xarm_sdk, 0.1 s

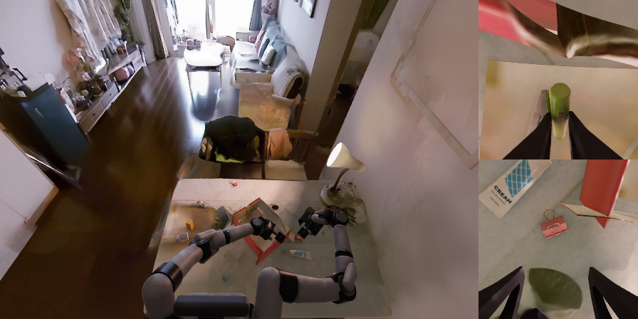R 438 -423 140, 7 13 -99, 68 72 14, 59. L 440 -224 42, 1 -13 -99, -79 61 -9, 15. Camera -117 -56 1207, 71 -1 -71, 1 -100 2
right.set_servo_cartesian([437.6, -422.6, 139.7, 171.7, -2.1, 136.6])
right.set_gripper_position(559)
left.set_servo_cartesian([439.7, -223.8, 42.1, -174.9, -5.8, -128.2])
left.set_gripper_position(141)

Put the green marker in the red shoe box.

right.set_servo_cartesian([436.2, -422.0, 138.0, 171.7, -2.1, 136.2])
right.set_gripper_position(565)
left.set_servo_cartesian([442.5, -223.3, 43.6, -174.9, -5.3, -128.0])
left.set_gripper_position(277)
